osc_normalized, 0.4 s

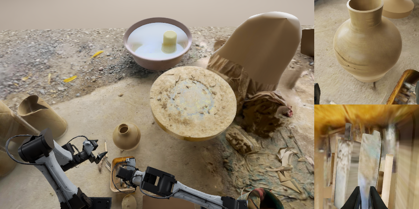R 194 187 -308, 30 32 -90, 17 -95 -28, 11. L 310 343 -127, 62 -62 -49, -71 -71 0, 98. Camera 28 -9 892, 50 1 -87, 2 -100 0

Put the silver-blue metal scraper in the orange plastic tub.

[0.004, -0.003, -0.118, 0.002, 0.002, 0.004, 0.99, 0.000, 0.000, 0.000, 0.000, 0.000, 0.000, -1.00]
